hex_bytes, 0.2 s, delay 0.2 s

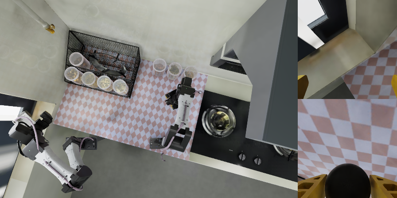R 116 1040 122, -31 95 -6, 48 11 -87, 47. L -636 910 4, -50 71 50, 76 7 65, 94. Camera 1113, -2 99 13, 100 2 0

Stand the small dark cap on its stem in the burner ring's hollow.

8508867AB840828794AA1800800800800800800000
